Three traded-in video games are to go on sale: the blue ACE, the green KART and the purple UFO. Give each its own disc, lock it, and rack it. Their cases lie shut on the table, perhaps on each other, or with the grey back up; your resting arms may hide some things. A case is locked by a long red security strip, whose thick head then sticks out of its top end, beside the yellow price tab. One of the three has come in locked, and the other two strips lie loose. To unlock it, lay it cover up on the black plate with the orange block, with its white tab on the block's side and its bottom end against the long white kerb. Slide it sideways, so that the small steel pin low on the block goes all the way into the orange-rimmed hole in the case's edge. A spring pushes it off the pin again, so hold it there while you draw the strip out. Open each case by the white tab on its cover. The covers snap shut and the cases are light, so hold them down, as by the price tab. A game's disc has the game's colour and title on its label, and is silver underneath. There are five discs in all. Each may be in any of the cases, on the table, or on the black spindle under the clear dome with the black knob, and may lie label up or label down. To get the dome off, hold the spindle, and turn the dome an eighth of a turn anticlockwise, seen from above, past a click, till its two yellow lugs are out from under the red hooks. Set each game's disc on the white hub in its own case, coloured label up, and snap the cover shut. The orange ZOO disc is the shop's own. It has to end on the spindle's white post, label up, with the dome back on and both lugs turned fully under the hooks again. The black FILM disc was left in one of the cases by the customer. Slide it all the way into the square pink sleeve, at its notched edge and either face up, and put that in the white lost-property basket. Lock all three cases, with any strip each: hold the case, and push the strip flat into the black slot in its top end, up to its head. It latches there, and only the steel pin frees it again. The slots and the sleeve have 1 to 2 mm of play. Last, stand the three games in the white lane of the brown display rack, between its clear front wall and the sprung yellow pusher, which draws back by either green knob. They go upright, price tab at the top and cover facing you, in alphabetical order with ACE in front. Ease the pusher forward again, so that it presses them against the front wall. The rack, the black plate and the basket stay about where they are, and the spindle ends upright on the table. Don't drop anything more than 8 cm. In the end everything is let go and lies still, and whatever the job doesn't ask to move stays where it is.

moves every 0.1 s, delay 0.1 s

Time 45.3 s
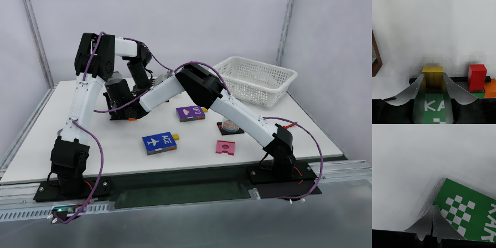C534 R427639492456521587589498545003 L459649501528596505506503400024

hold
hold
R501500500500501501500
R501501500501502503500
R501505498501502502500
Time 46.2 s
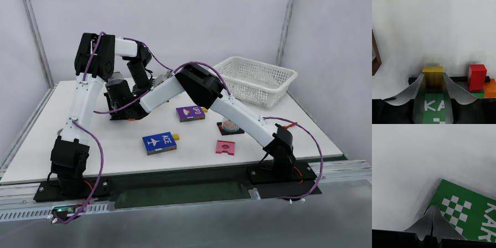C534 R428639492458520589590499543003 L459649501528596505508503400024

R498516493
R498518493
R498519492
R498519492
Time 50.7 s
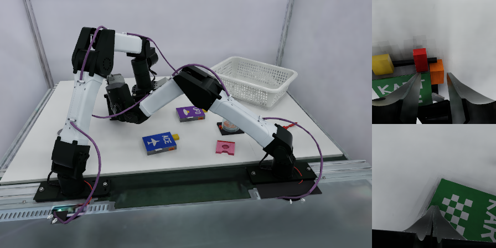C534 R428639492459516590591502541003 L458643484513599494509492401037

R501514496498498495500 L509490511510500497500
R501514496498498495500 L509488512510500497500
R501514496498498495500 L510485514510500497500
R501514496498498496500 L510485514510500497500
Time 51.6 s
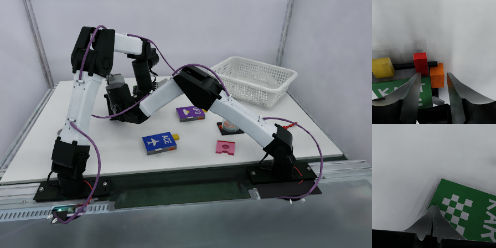C534 R428639492459516590591502541003 L459643485514599497509496400037

R500513496498498496500 L503494506504500499500
R500513496498498496500 L501499503
R501514496498498496500
R501513496498498496500
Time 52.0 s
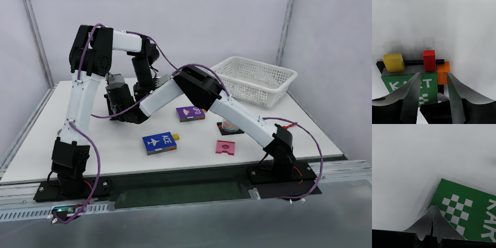C534 R428639492459516590591502541003 L460640487516599502509501400037

R501514496498498496500
R501514496498498495500
R501514496498498495500
R501514496498498495500 L500507502
R501514496498498496500 L500511505501499500500
R501514496498498495500 L500515507
R501514496497498495500 L500516506
R501514496498498495500 L499518503
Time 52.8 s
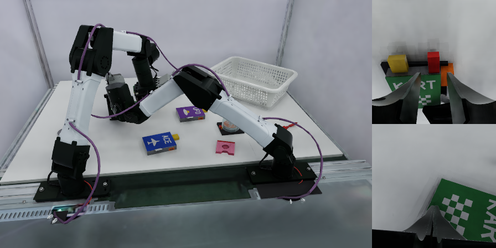C534 R428639492459516590591502541003 L461640489517598505509504400037

R501514496498498496500 L498521500
R500513497498498496500 L497523498497499501500
R501513496498498496500 L497525497496499501500
R501514496498498495500 L497525498496499501500
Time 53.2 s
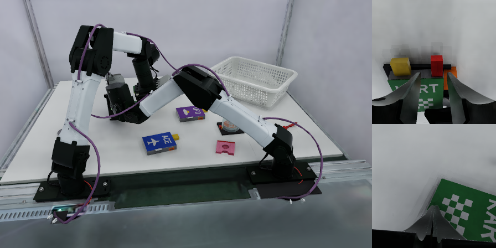C534 R428639492459516590591502541003 L461642489517598506509505401037

R501514496498498496500 L497522498496499501500
R501514496498498495500 L497521497496499501500
R501514496497498495500 L497518497496499501500
R501514496497498495500 L497517497496499501500
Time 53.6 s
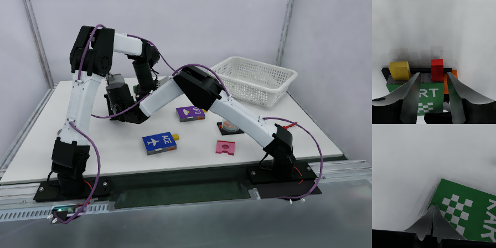C534 R428639492459516590591502541003 L461644490517598506510505401037

R501514496498498496500 L497516497496499501500
R500513496498498496500 L497516497496499501500
R500513497498498496500 L497515497497500501500
R501514496498498496500 L497510497
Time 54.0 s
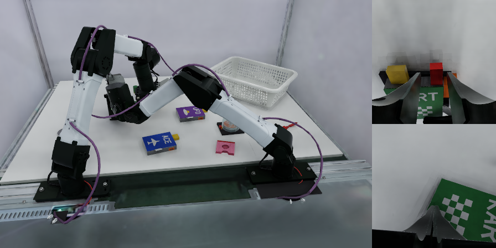C534 R428639492459516590591502541003 L461646489516599505510503401037

R501514496498498496500 L498504499
R501514496498498496500 L499499502
R501514496498498495500 L499498502
R501514496497498495500 L500498501
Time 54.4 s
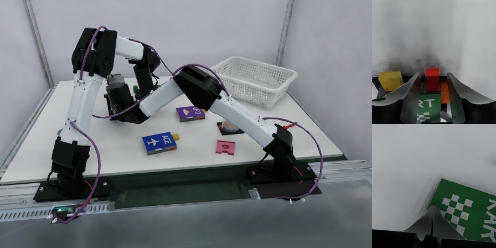C534 R428639492459516590591502541003 L461648488516599503510502400037

R501514496497498495500
R501514496498498496500
R500513497498498496500
R500513496498498496500
R501514496498498496500
R501514496498498496500
R501514496498498496500
R501514496497498495500 L500498501500500500463
R501514496497498495500 L500498501500500500463
R501514496498498496500 L500498501500500500478
R501513497498498496500 L500499499499500500485
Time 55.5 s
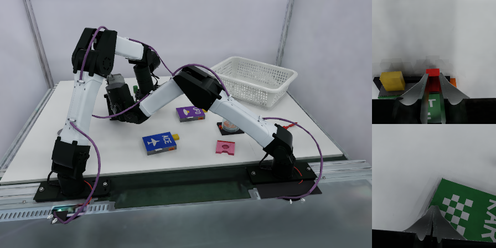C534 R428639492459516590591502541003 L461648489516599504509502400015

R501513497498498496500 L500499499499500500485
R501512497498498496500 L500499500499499500485
R501513497498498496500 L501498499500500500490
R501513497498498496500 L501498499
R501512497498498496500 L501498497
R501512497498498496500 L500498495500501500490
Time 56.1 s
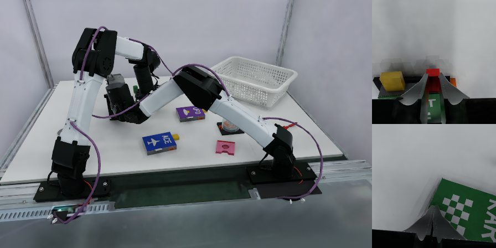C534 R428639492459516590591502541003 L461648489516599503510502400015

R501513497498498496500 L499499494
R501513497498498496500 L498499493
R501513497498498496500 L499499493
R501512497498498496500 L499499493
R501512497498498496500 L501499493
R501512497498498496500 L503499493
R501512497498498496500 L505499493
R501512497498498496500 L508499493
R501513497498498496500 L509499494
R501513497498498496500 L512498494
R501512497498498496500 L514498495
R501512497498498496500 L513498495
R501513497498498496500 L512498496
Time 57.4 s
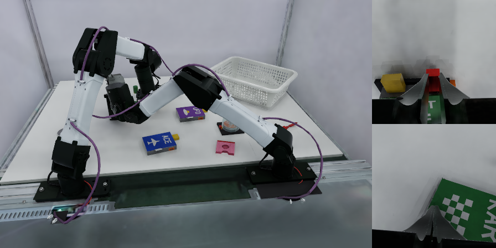C534 R428639492459516590591502541003 L462648489516599504509502400015

R501512497498498496500 L510498496
R501512497498498496500 L509499496
R501513497498498496500 L508499496
R501512497498498496500 L508499496
